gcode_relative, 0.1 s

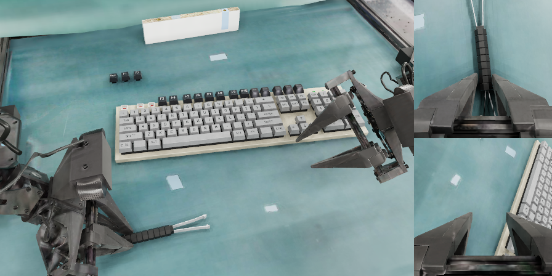R -153 -52 83, 8 82 -56, 78 30 55, 38. L -186 225 14, -5 -65 -76, -100 9 -1, 14. Camera -447 179 487, 65 -17 -74, -24 -97 1

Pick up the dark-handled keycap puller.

T1 G91 G1 X-1.1 Y0.0 Z2.5 A-0.4 B-1.9 C-1.0 S37.6
T2 G91 G1 X0.9 Y-2.4 Z10.0 A0.2 B0.0 C0.2 S0.0
